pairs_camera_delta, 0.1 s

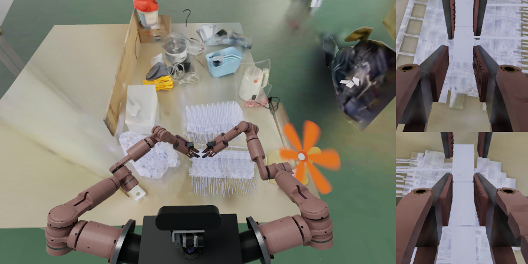R 38 136 1324, -59 50 64, -7 -82 57, 18. L -6 131 1317, 60 41 68, 8 82 -57, 24. Camera 1267, 0 -57 -82

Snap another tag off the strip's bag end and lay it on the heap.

R: position x=-2 y=+0 z=-2 rotation rx=+0.0 ry=+0.1 rz=-0.1 grip=-10 | L: position x=+0 y=+0 z=+0 grip=-14
